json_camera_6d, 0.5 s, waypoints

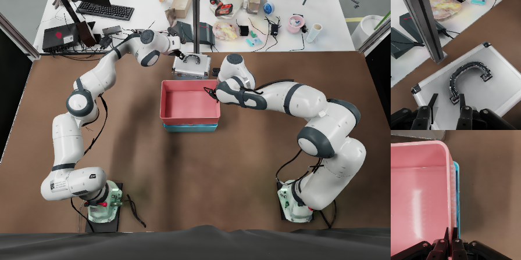R 129 -166 1260, -11 39 92, 99 4 10, 4. L -84 -453 1348, 40 -7 92, 71 66 -25, 33. Camera 1315, -1 -37 -93
{"right": {"position": [0.129, -0.166, 1.260], "rotation": [-0.006, -0.921, 0.389, 0.994, 0.036, 0.100], "gripper": 0.004}, "left": {"position": [-0.084, -0.453, 1.348], "rotation": [0.586, -0.747, -0.313, 0.707, 0.660, -0.253], "gripper": 0.033}}

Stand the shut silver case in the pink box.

{"right": {"position": [0.125, -0.163, 1.275], "rotation": [-0.004, -0.918, 0.396, 0.994, 0.040, 0.104], "gripper": 0.000}, "left": {"position": [-0.060, -0.459, 1.395], "rotation": [0.573, -0.748, -0.334, 0.699, 0.659, -0.276], "gripper": 0.033}}
